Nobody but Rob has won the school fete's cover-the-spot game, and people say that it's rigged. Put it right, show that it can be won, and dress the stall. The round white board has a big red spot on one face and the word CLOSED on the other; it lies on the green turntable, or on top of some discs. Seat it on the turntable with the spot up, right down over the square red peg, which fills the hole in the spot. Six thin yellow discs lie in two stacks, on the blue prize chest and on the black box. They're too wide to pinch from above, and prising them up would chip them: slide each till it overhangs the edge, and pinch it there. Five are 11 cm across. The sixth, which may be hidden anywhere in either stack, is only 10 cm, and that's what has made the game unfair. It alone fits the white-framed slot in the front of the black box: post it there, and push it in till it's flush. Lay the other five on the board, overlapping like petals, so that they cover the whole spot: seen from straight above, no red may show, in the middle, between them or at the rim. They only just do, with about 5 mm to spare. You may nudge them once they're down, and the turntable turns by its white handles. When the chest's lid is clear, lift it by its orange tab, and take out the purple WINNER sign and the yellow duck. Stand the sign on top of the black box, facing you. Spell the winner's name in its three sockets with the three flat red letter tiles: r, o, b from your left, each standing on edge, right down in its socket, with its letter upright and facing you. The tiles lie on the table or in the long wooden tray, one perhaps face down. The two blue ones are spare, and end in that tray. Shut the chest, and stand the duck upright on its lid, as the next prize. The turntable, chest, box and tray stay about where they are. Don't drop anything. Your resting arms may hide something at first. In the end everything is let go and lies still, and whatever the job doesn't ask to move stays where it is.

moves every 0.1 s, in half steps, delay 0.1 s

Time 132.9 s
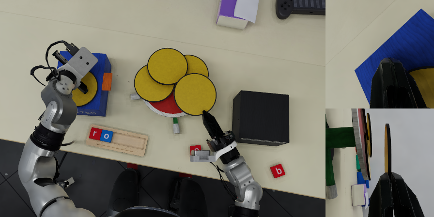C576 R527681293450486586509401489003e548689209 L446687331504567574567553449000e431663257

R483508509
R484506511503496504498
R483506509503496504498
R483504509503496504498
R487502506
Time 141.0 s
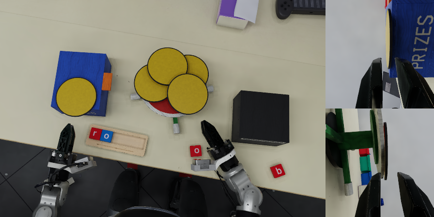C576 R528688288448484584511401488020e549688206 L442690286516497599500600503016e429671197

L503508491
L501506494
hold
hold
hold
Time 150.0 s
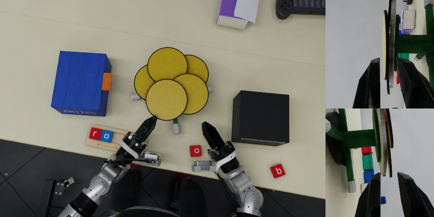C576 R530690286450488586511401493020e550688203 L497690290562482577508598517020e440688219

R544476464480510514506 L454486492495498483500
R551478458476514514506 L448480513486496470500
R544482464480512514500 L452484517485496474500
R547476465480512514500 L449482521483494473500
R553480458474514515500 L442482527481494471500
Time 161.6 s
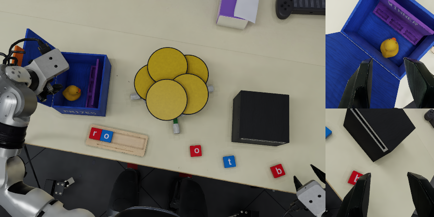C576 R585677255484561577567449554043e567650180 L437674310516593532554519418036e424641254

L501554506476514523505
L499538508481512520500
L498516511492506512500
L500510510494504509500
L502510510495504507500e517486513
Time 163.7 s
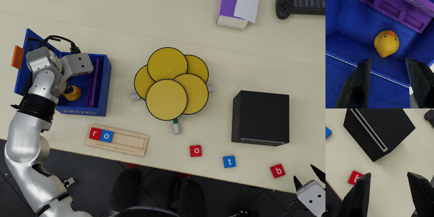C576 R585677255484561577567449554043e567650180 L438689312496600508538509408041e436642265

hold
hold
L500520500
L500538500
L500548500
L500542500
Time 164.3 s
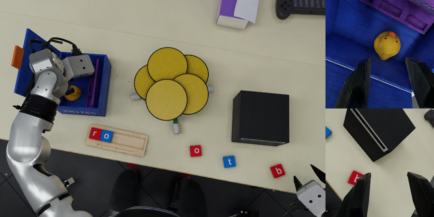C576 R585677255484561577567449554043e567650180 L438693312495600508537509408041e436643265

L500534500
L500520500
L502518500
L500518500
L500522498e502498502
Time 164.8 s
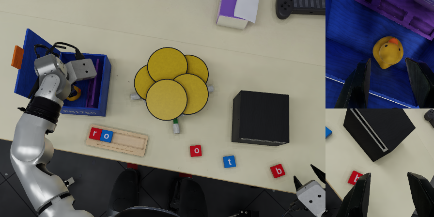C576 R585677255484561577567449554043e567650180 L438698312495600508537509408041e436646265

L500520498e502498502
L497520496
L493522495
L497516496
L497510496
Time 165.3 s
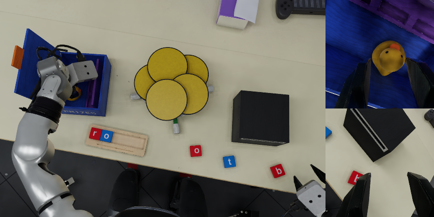C576 R585677255484561577567449554043e567650180 L438702313495600508537510408041e437647266

L497506496
L497504496
L499504496498500498478
L499504496498500498478
L497504496498500500488
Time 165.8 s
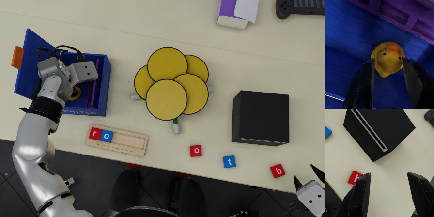C576 R585677255484561577567449554043e567650180 L438702313496600508537509407030e437647266

L497504496498498500492
L497504496498498500492
L497504496498500500492
L498504498
L498502498
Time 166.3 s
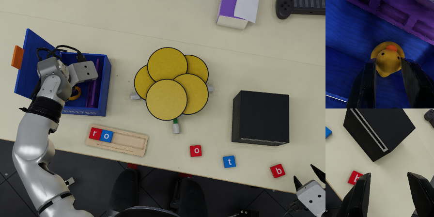C576 R585677255484561577567449554043e567650180 L438702313496600508537509407028e437647266

L498502498
L500504498
L500504498
L500504498
L499504496
L500504498
L500470498
L497438496
L500412500
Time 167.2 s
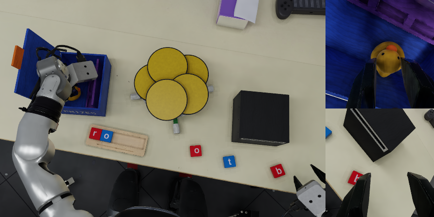C576 R585677255484561577567449554043e567650180 L438700312497600507537507407028e436646265

L500406502
L502420475506498497490
L503434447511496492490
L513458427514496485490
L525476424515500481490e441468421
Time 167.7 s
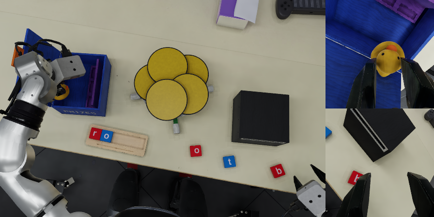C576 R585677255484561577567449554043e567650180 L435684306497599510541510410027e430637259

L528484428515500481490e451472421
L509502427501492494490
L497524427487486504490
L491516451488486510490
L493536463494498509490
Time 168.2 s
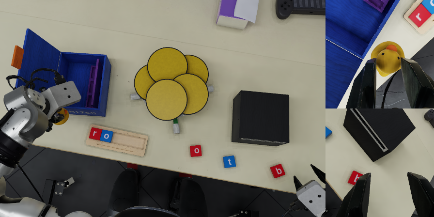C576 R585677255484561577567449554043e567650180 L436684290502599510549508413027e421633246

L501554469497512507490
L507562472499518504490
L514552485504520501490
L513544492504516501490
L511538494504512501490
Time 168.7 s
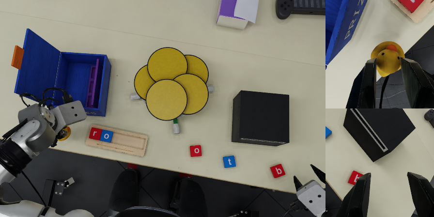C576 R585677255484561577567449554043e567650180 L435695282497600505544506410027e419634244

L509532496504510501490
L510526498502508500490
L508514501502506500490
L507510503
L505512503
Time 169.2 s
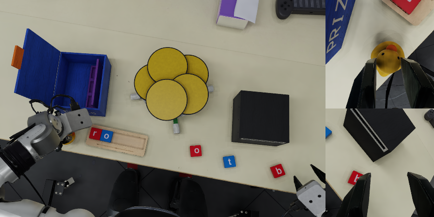C576 R585677255484561577567449554043e567650180 L436703280496600506538507408027e419636245

L505516503
L503514506
L501514506
L501510506
L503506506
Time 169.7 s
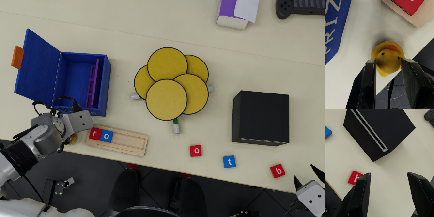C576 R585677255484561577567449554043e567650180 L436706280495600506537508407027e419638246

L503500506
L503498506502500500518
L503498506502500500518
L503498504502500500512
L503498504
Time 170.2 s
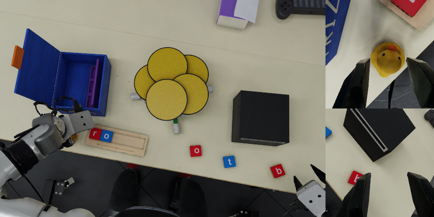C576 R585677255484561577567449554043e567650180 L436707280495600506537508407043e419638246

L503498504
hold
hold
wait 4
L500470502500502500500
L503438506500504500500
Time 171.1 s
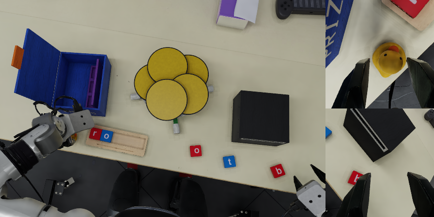C576 R585677255484561577567449554043e567650180 L437706281496600507537508408044e419638246

L506434511503520504500
L507448515503534508500
L507462519504544509500
L506464521504546511500
L506466523504548511496
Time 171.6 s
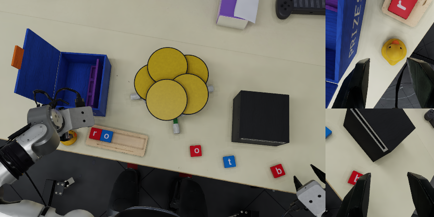C576 R585677255484561577567449554043e567650180 L439695283496599510518510402044e420634245

L509466525506548511500
L509468527506546511495
L509472529504546511500
L509478529504546511500
L509484527504546511500
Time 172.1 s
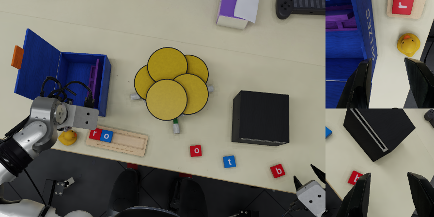C576 R585677255484561577567449554043e567650180 L441688288494599515482513403038e420633245

L509488525506546509500
L510488525506546509500
L511490527506548509495
L511492527504548511495
L511494527504546511495
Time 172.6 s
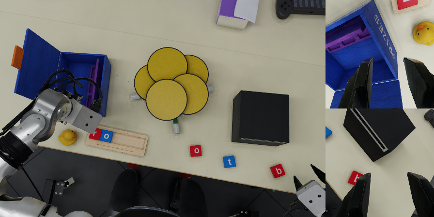C576 R585677255484561577567449554043e567650180 L443686293494598520448514415035e421634248

L511496527506546509500
L511498527506546509500
L511498527506546509500
L511498527506546509500
L509498525506546509500
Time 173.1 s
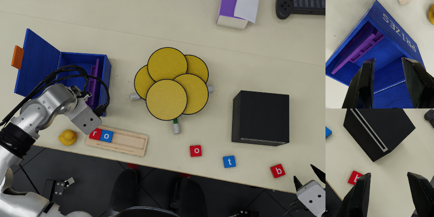C576 R585677255484561577567449554043e567650180 L446686299496597525422512439032e423635251

L511500527506546509494
L513502528504546509494
L514506532504546509495
L514508532506546509500
L506504521503530508500
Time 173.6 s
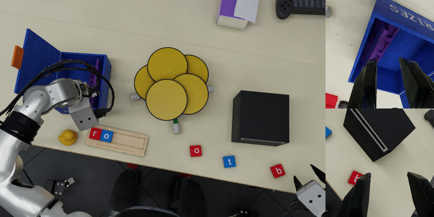C576 R585677255484561577567449554043e567650180 L449687304500596528406509467026e426636256

L504502520503526508500
L507502519503526506500
L508504521505528507500
L501502514503518506500
L502500514503516504495
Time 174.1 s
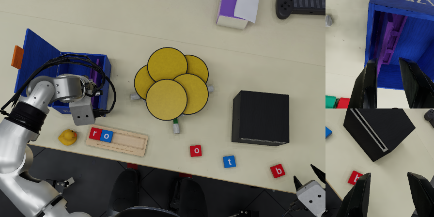C576 R585677255484561577567449554043e567650180 L450689309502595530401505490025e430637260

L507498515505516503495
L507498517505520503500
L507498517505522503500
L504498513503516504500
L500496510503508504500
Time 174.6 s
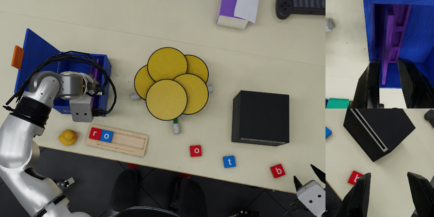C576 R585677255484561577567449554043e567650180 L452691312504595530400502506021e433638263

L501494506
L503492506
L503492504
L503492504
L503494504
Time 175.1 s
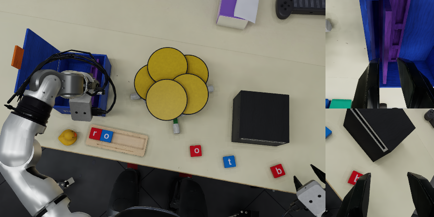C576 R585677255484561577567449554043e567650180 L452691312504595531400501508021e434638263

L500496502
hold
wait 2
L498508502
L496516503
L497520505500498500500
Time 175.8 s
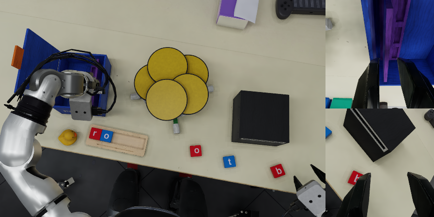C576 R585677255484561577567449554043e567650180 L452691313504595531400501508021e434638263

L496516503
L498514502
L496516501
L496520501
L498516500
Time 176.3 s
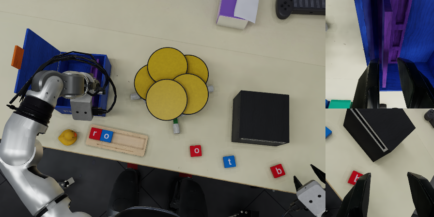C576 R585677255484561577567449554043e567650180 L451694313504595532400502508021e434639264

L498510500
L500506498
L498506498500498500479
L500506498500500500480
L497504496498500500492
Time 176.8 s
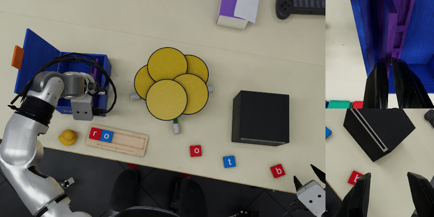C576 R585677255484561577567449554043e567650180 L451695314504595532400502507008e434640264

L498502498500500500495
L500502498500500500495
L500502498500500500495
hold
hold
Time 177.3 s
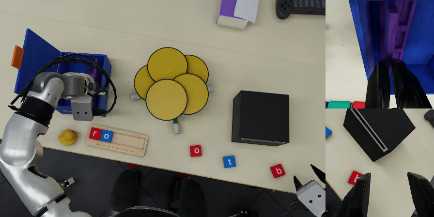C576 R585677255484561577567449554043e567650180 L451695314504595532400502507006e434639263

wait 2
L498468498
L500436498
L506410497
L505408495
L509430484495488493495
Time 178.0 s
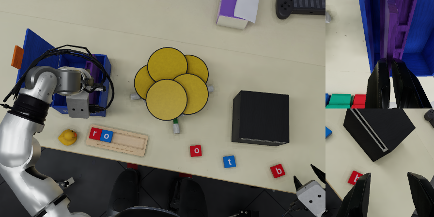C576 R585677255484561577567449554043e567650180 L451684314503594533400500508006e434635263

L514450477492476489495
L525468467491464483495
L532474464491460481495
L536478461491458481495
L538478463491460481495
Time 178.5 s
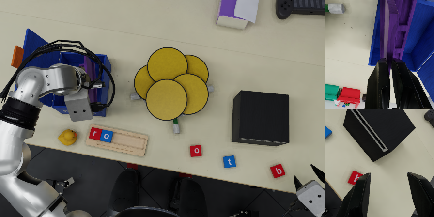C576 R585677255484561577567449554043e567650180 L453675308502596529401507485006e432630260

L536476463491458481495
L534476463491458481495
L532476464491458481495
L532476464493458481495
L532476464493456483495
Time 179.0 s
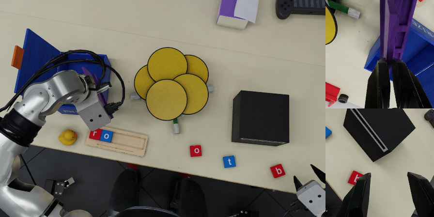C576 R585677255484561577567449554043e567650180 L459671299505597524413516454006e428628255

L532474464493456483495
L530476464493456483495
L530478466493458481495e502476487
L529484468493458483495e504476491
L525494469491456483495
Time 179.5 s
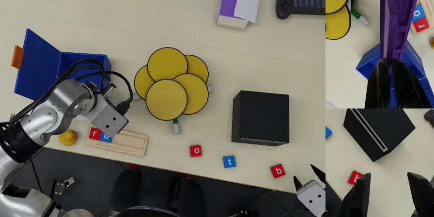C576 R585677255484561577567449554043e567650180 L466666292509597522434523428006e428625253

L526512465488456492495
L536512465491460497495
L543532468494468511495
L544548474495476519495
L539552479498480523495
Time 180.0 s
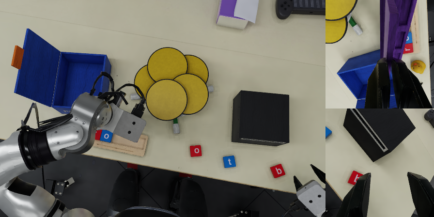C576 R585677255484561577567449554043e567650180 L474670284504599517457517412006e434622257

L533558482498480523495
L534560484498478523495
L540562485500480524495
L537554491502478522495e599530531
L531546492501480518495e584528517
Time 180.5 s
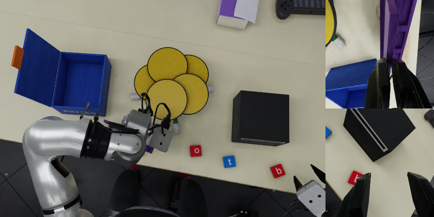C576 R585677255484561577567449554043e567650180 L483684278483598513464505407006e454625269

L519538495501482516495
L516532497501486514495
L514524498500490510495
L510518498499492506495
L504516501501494504495
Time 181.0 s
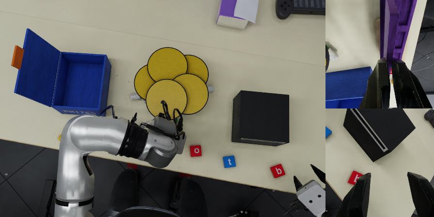C576 R585677255484561577567449554043e567650180 L488692276471595510472501404006e468630271

L502514502
L502516502
L502516502
L504516501
L505512503e509494496
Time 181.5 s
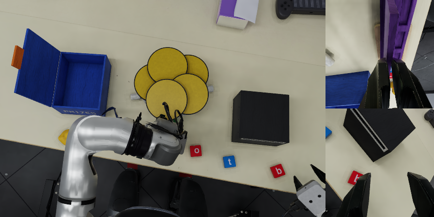C576 R585677255484561577567449554043e567650180 L488696276470595509473500404006e470632271

L505506503e509490496
L502502500
L502500502502500500521
L503500504502502500521
L502500502502502500515
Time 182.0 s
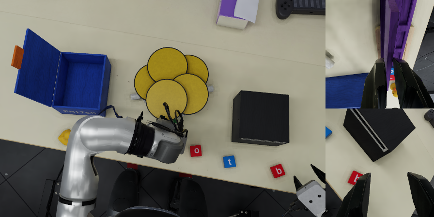C576 R585677255484561577567449554043e567650180 L488698276469595509474501404017e471632271

hold
hold
hold
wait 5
L494500501495500485500
L488500502490500469500
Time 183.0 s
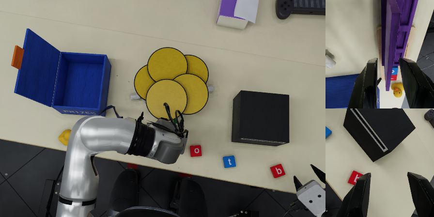C576 R585677255484561577567449554043e567650180 L488698276470595510473502404025e469632271

L488502500489502459505
L492502499488504457505
L494500499488506457506e409488482
L494500503490506455500e410490473
L492502499490506457500
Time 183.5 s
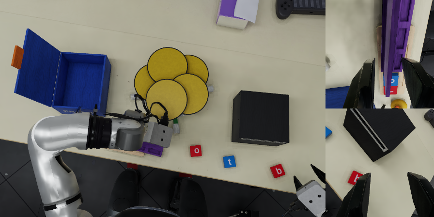C576 R585677255484561577567449554043e567650180 L484697277499600502477501403032e450631270

L492504499490506455500
L492502499490506457500
L492500501490506457500
L492498501490506457500
L489498506490506457500
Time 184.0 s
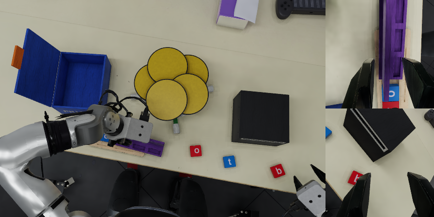C576 R585677255484561577567449554043e567650180 L481698277532595493477500403032e432634261

L487496508492504457500
L487496508492504455500
L487496506493502459494
L487494508493502461494
L491492508496502468500
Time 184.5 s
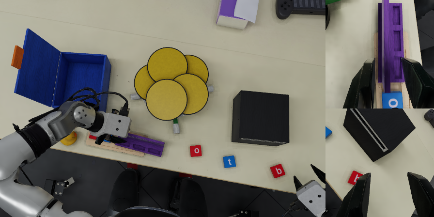C576 R585677255484561577567449554043e567650180 L478698278559580485476500403029e425639255

L490490510496500468500
L491490508494500469500
L491492508495498470500
L495490507498498480500
L499490506500498490500
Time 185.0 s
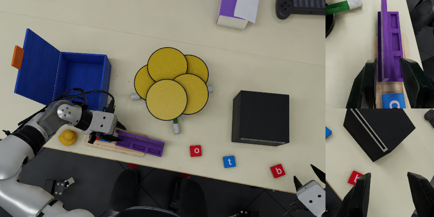C576 R585677255484561577567449554043e567650180 L475698278574565481476500403027e424643254

L501494504
L500496502
L500496502
hold
hold
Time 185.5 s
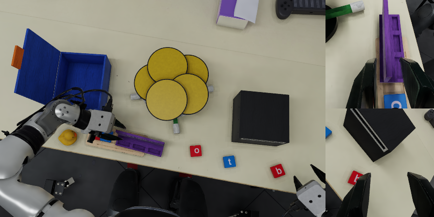C576 R585677255484561577567449554043e567650180 L476697279575563482476500403027e424644254

hold
hold
hold
L498502500500500500485
L498504502502500500485
